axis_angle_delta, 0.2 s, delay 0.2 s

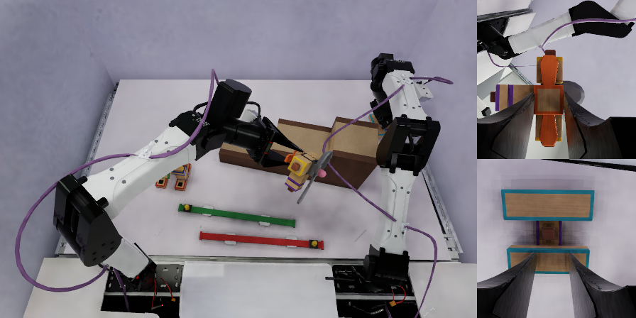R 500 -448 50, 2 -58 -81, -100 -9 4, 35. L 222 -77 289, 0 -89 -46, 53 -39 75, 31. Camera -110 32 836, 51 2 -86, 1 -100 -2

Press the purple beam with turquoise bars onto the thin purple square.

right position: 0.1 -1.6 -1.0; rotation: -0.41 -0.89 -0.18 0.7; gripper: 3.7
left position: 0.2 0.1 0.0; rotation: 0.23 0.01 0.97 0.3; gripper: 0.0
